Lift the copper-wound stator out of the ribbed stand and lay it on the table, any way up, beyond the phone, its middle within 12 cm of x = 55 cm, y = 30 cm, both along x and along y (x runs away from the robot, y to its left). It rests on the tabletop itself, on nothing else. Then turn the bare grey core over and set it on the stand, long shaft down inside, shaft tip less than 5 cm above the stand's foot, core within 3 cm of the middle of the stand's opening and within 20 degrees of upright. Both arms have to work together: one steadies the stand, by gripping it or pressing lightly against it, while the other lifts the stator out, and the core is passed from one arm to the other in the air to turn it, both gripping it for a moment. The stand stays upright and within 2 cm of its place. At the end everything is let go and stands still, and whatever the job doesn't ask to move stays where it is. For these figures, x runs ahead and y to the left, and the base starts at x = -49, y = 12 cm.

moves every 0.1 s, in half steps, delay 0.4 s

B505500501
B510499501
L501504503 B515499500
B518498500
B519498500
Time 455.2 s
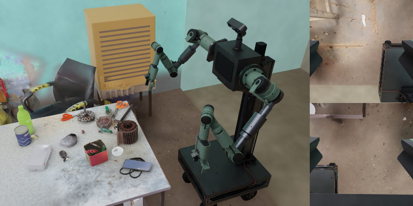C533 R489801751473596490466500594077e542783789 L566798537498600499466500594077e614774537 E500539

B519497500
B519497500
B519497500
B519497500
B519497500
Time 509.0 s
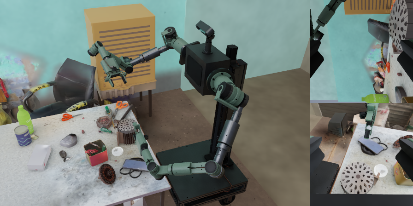C533 R450732649546550427415499447074e455746737 L473776599466500594499600500075e575758501 E500539

hold
hold
hold
hold
hold
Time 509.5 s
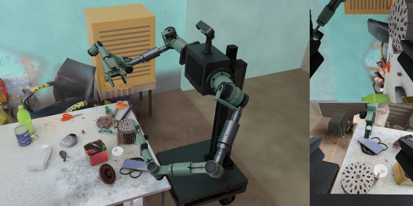C533 R450732649546550427415499447074e455746737 L473776599466500594499600500075e575758501 E500539

done
